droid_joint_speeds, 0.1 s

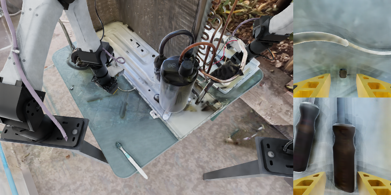R joints -3 170 102 -12 -16 -53, 472 -287 31, 19 27 -95, 78 -62 -2, 36. L joints -6 161 62 8 1 22, 286 280 15, -1 0 -100, -47 -88 1, 29. Camera -89 7 722, 44 12 -89, 13 -99 -7

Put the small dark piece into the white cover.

[0.00, 0.00, 0.00, 0.00, 0.00, 0.00, 0.62, 0.00, 0.05, 0.03, 0.03, 0.00, 0.01, 0.71]
